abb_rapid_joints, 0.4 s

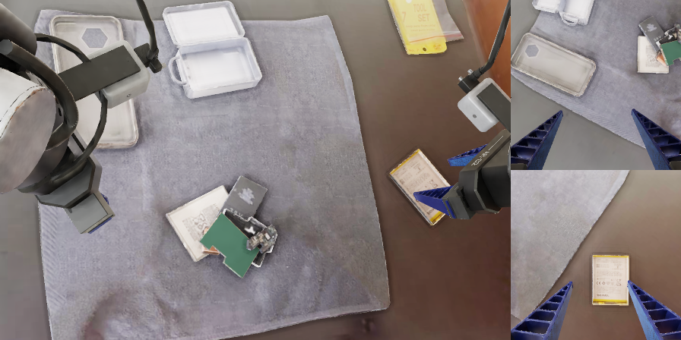R joints -8 -44 4 -106 -49 78 -107, 359 -312 57, 33 21 -92, 54 -84 0, 74. L joints -25 33 -18 -102 49 79 121, 394 119 79, 23 -43 -87, -89 -46 -1, 98. Camera 141 201 711, 32 -37 -87, -17 -93 33
T_ROB_R: MoveAbsJ [-8.5,-43.6,3.7,-106.1,-49.0,78.0,-106.9], vmax, fine, tool0;
T_ROB_R: g_MoveTo 73.8;
T_ROB_L: MoveAbsJ [-25.2,32.8,-18.2,-102.1,49.1,79.5,120.7], vmax, fine, tool0;
T_ROB_L: g_MoveTo 97.7;

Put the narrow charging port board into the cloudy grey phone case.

T_ROB_R: MoveAbsJ [0.6,-43.5,2.7,-119.4,-50.7,74.9,-109.5], vmax, fine, tool0;
T_ROB_R: g_MoveTo 74.2;
T_ROB_L: MoveAbsJ [-27.5,25.8,-28.7,-107.8,34.6,84.8,109.3], vmax, fine, tool0;
T_ROB_L: g_MoveTo 63.4;
